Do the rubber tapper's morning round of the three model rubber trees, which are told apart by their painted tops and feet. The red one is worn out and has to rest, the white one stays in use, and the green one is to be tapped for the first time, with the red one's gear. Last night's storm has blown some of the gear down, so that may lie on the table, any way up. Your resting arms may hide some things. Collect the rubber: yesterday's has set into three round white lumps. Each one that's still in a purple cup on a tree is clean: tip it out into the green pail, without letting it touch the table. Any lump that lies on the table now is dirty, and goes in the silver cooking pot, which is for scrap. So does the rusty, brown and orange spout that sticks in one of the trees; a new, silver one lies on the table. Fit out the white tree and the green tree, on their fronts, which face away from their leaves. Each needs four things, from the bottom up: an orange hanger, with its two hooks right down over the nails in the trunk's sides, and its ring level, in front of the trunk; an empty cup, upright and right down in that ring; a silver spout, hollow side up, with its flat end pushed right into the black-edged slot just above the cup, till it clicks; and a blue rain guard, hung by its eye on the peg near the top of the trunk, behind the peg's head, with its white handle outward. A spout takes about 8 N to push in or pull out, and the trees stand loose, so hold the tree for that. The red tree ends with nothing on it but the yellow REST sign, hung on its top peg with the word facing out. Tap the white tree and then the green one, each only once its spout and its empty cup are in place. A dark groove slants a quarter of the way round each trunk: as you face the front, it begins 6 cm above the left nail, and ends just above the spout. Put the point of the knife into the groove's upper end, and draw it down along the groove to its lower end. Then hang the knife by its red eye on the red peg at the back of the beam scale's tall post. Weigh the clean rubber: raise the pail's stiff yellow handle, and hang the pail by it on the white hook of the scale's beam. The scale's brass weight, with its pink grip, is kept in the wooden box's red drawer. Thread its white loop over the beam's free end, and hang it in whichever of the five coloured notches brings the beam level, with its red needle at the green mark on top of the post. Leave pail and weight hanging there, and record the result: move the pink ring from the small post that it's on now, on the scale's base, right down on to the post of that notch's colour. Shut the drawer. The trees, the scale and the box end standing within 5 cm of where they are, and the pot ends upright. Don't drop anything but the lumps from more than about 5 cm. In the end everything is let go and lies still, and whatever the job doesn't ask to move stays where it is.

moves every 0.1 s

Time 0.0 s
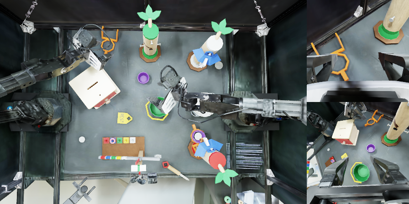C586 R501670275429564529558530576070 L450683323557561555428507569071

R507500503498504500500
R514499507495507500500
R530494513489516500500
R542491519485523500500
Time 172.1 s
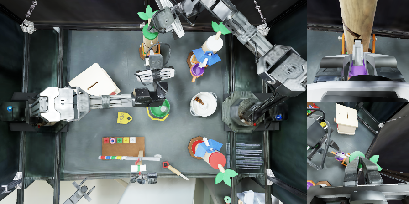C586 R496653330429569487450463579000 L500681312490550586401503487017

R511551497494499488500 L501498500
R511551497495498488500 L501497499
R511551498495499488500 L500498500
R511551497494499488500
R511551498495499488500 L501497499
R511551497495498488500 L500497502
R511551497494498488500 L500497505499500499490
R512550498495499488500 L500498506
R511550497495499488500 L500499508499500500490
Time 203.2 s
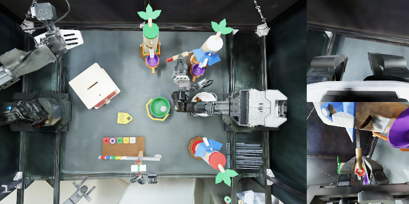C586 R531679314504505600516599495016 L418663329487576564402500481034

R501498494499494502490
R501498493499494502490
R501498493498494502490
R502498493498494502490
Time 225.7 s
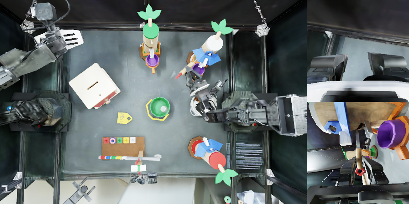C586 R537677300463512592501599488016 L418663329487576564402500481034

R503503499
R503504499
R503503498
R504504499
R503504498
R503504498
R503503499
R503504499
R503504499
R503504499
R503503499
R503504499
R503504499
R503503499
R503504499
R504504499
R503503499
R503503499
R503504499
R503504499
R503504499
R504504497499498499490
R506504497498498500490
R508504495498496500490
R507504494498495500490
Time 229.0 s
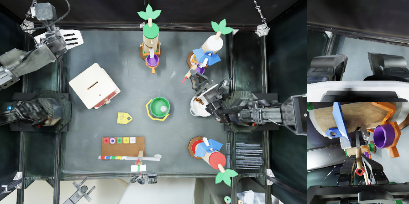C586 R541677296449514585497598482016 L418663329487576564402500481034

R509505498498495499490
R510505498497496499490
R510505498497497499490
R509505498498497499490
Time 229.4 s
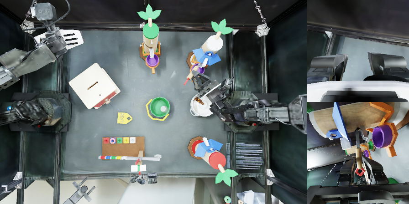C586 R543677295445515582496598479016 L418663329487576564402500481034

R508506498
R506505500
R505505501
R505506500
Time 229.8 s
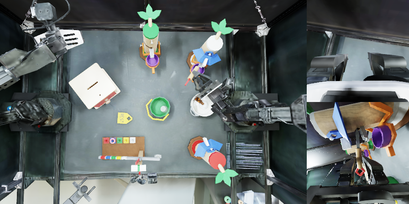C586 R543677295444516581496598479016 L418663329487576564402500481034

R505506501
R505506501
R505506501
R505506501
R505506501
R505506501
R505506501
R504506500
R504505501
R505506501
R505506500
R504506500
R504505500
R505505501
R505506501
R504505500
R504506500
R505506500
R504505500
R505506501
R505506501
R501506497500500498490
R496505492501499498490
R494504487
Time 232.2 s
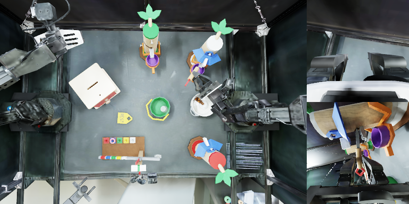C586 R543678294444515581497598479016 L418663329487576564402500481034

R492503485
R492502484
R491502483
R487502487501501498490
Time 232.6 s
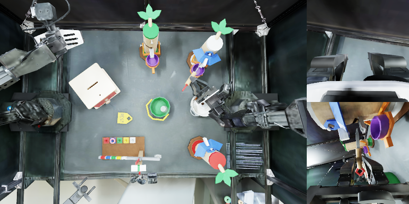C586 R540677288443515581497598480016 L418663329487576564402500481034

R483502493501502498490
R469502503501505497490
R456501511500507496490
R445501517500508496490
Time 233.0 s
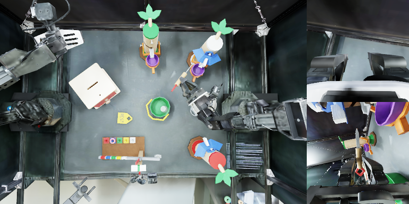C586 R527676289448515584499598481016 L418663329487576564402500481034

R438500519500509497490
R436500518499508498490
R435498516499508498490
R438498516499507499490
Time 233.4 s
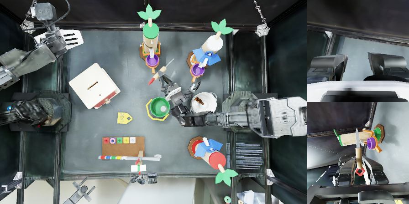C586 R505675295457517589500598482016 L418663329487576564402500481034

R440498516498507500490
R441497516498506500490
R443496517498506500490
R446496519499505500490
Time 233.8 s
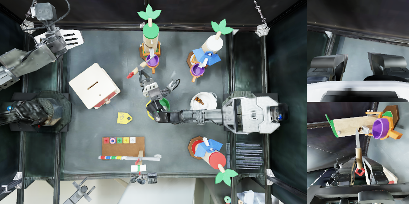C586 R484674300465518592500598481016 L418663329487576564402500481034

R448494521499505501490
R456494525499505501490
R461493528499505501490
R472492528499505500490
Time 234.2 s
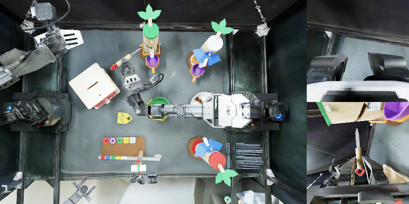C586 R469674309471519594500598480016 L418663329487576564402500481034

R480492527499505500490
R488494520499503500490
R493495515500503500490
R496495507
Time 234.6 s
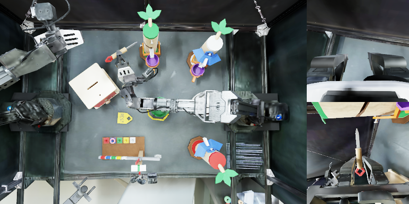C586 R466674315477520595501598479016 L418663329487576564402500481034

R497494502
R498493501
R497493501
R497492501
R498493501
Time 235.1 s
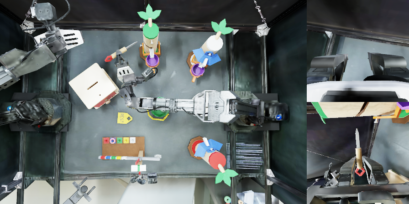C586 R465674315477520595501598479016 L418663329487576564402500481034

R498494501
R498494501
R498494501
R498494501
R498493501
R498493501
R498493501
R499493502
R498493501
R498492501
R498492501
R499493501
R498493501
R498491501
R498493501
R498493501
R498493501
R499493502
R498493501
R498494501
R499493501
R501490502500499502490
R504488503
R507488505499499502490
R509485506499499502490
R509486506498499502490
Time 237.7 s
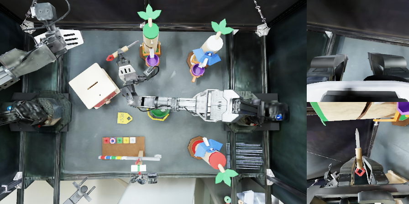C586 R467674317476522595502598478016 L418663329487576564402500481034

R509487507498499502490
R509489506
R509490506499499502490
R505489504
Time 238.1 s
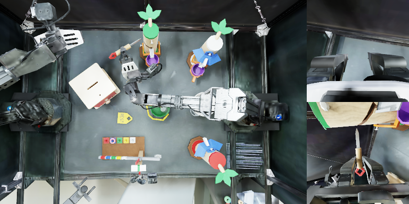C586 R470673319476524594503597476016 L418663329487576564402500481034

R503488503
R501489501
R501489501
R501490501
R501490500
R501489500
R500489500
R500489500
R500488500
R501489500
R500489500
R500489501
R500489500
R501488501
R501489501
R501489500
R500488500
R500489501
R501489501
R501488500
R500489500
R500489500
R501489500
R501488500
R501492498
R501495495500501501490
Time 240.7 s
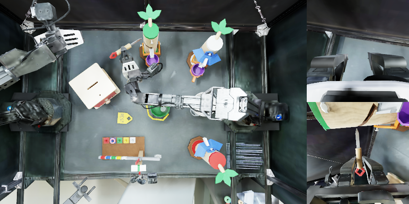C586 R471673319476524594502597476016 L418663329487576564402500481034

R502495495
R503494495500502501490
R501495495
R499493495
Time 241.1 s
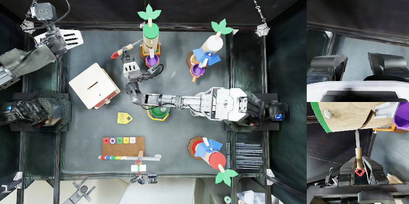C586 R472674319479524595502597476016 L418663329487576564402500481034

R498494496
R498495496
R498495497
R498494496
R498494496
R498494497
R498493496
R497494496
R498494497
R498494498
